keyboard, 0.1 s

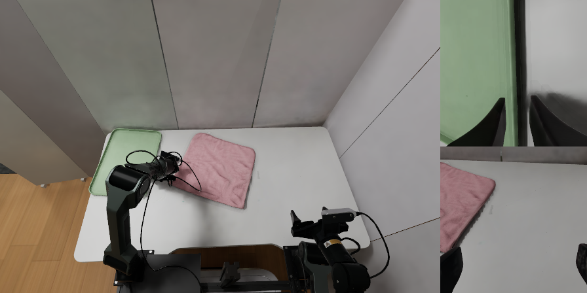R 303 724 224, -7 54 84, 99 -3 10, 100. L -283 946 456, -51 84 20, 85 53 -7, 22. Camera 981, 2 84 55, 100 -2 0

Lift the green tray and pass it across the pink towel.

L> a2 f3 w1 x1
